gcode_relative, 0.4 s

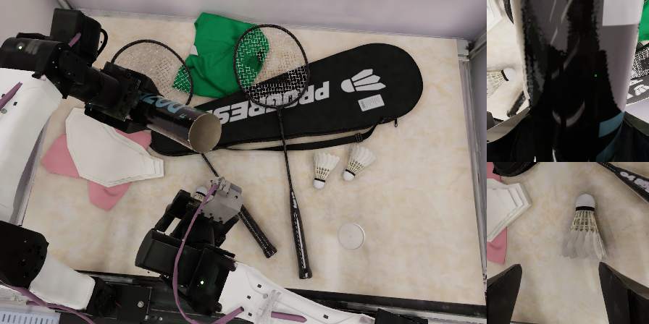R 198 129 105, 68 21 -70, -24 -84 -48, 78. L 397 227 179, 21 -23 -95, 92 -28 27, 62. Camera 149 3 776, 25 3 -97, 10 -99 -1

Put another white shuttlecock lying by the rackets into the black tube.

T1 G91 G1 X-2.0 Y5.0 Z-11.5 A-1.4 B3.3 C-1.1 S78.5
T2 G91 G1 X0.1 Y-0.4 Z0.1 A-0.1 B-0.1 C-0.2 S20.4
